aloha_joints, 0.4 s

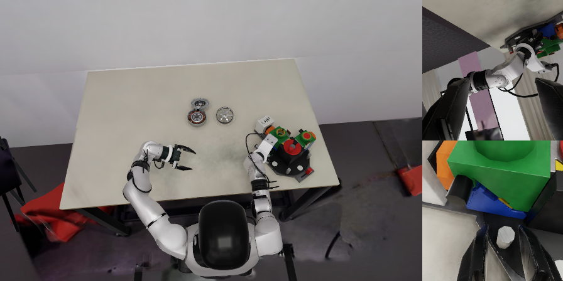R joints -41 -10 -4 31 33 24 -54, 417 -259 41, 60 -62 -50, -72 -70 1, 30. L joints -93 56 -127 39 90 49 74, 322 89 156, -6 -84 -54, 92 -26 30, 59. Camera -100 35 1049, 49 -3 -87, -5 -100 0
[-1.615, 0.970, -2.221, 0.687, 1.575, 0.854, 1.286, 0.72, -0.720, -0.177, -0.066, 0.544, 0.585, 0.416, -0.950, 0.36]

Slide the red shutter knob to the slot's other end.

[-1.615, 0.970, -2.221, 0.687, 1.575, 0.854, 1.286, 0.73, -0.631, -0.138, -0.057, 0.248, 0.635, 0.571, -1.110, 0.36]
